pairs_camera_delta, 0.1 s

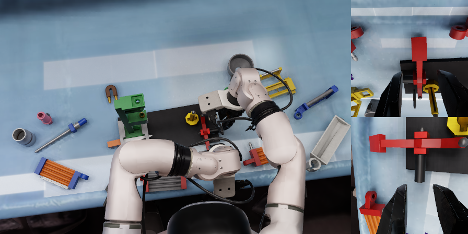R 128 14 917, -19 56 80, -18 -83 54, 28. L 97 96 872, -5 2 100, -98 17 -5, 39. Camera 952, 0 -28 -96

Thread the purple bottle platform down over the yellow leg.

R: position x=-1 y=-3 z=-3 rotation rx=+0.5 ry=-0.4 rz=+0.2 grip=+1 | L: position x=-1 y=-1 z=-2 rotation rx=-0.1 ry=-0.1 rz=-0.1 grip=+1
